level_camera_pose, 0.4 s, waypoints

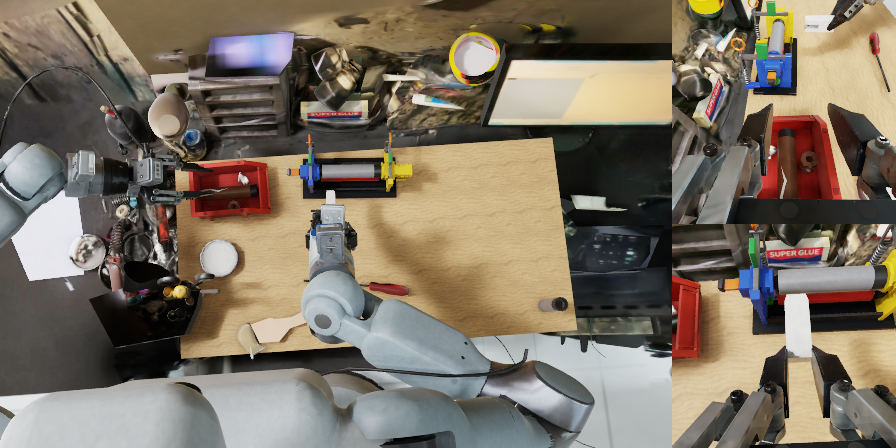R -7 1183 207, -1 80 60, 100 0 2, 17. L -237 1134 260, 88 47 6, 6 1 -100, 41. Camera 1460, 0 99 16, 100 0 0
R498796302499580560600500502017 L441784315588547506506501400041

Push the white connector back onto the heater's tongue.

R479804308499579561600499503000
